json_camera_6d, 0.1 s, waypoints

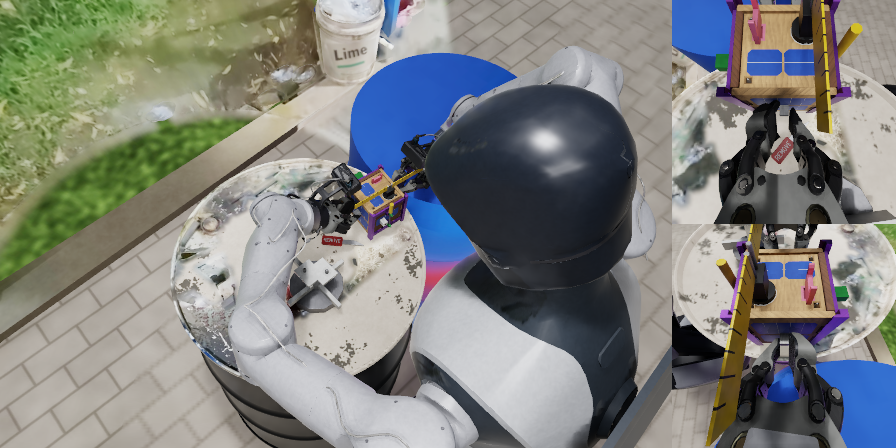R 145 -81 1360, -73 67 17, -56 -71 42, 12. L 40 -21 1322, 65 -6 75, 56 71 -43, 11. Camera 1192, 0 -52 -86
{"right": {"position": [0.145, -0.081, 1.360], "rotation": [-0.407, -0.211, -0.889, -0.555, -0.715, 0.425], "gripper": 0.012}, "left": {"position": [0.040, -0.021, 1.322], "rotation": [0.509, -0.701, -0.499, 0.560, 0.710, -0.428], "gripper": 0.011}}

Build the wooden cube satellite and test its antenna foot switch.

{"right": {"position": [0.146, -0.080, 1.360], "rotation": [-0.412, -0.209, -0.887, -0.563, -0.707, 0.428], "gripper": 0.000}, "left": {"position": [0.040, -0.020, 1.322], "rotation": [0.509, -0.702, -0.497, 0.560, 0.709, -0.428], "gripper": 0.000}}
